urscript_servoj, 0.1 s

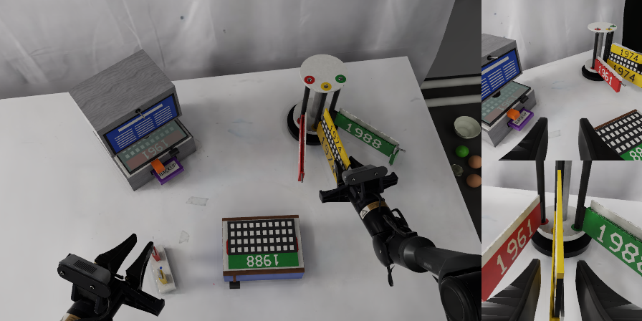R joints 7 97 -26 -4 -45 1, 400 -248 133, 94 13 -32, 14 -99 0, 27. L joints -29 35 -31 -1 18 1, 213 161 301, 82 -48 -29, -51 -86 -3, 24. Camera 3 7 944, 47 -3 -88, -11 -99 -2
servoj([0.1147, 1.6951, -0.4570, -0.0629, -0.7925, 0.0226]) # right
rq_move(185) # right
servoj([-0.5135, 0.6145, -0.5398, -0.0222, 0.3130, 0.0220]) # left
rq_move(194) # left

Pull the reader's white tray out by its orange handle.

servoj([0.1179, 1.5167, -0.3679, -0.0829, -0.6941, 0.0323]) # right
rq_move(183) # right
rq_move(190) # left
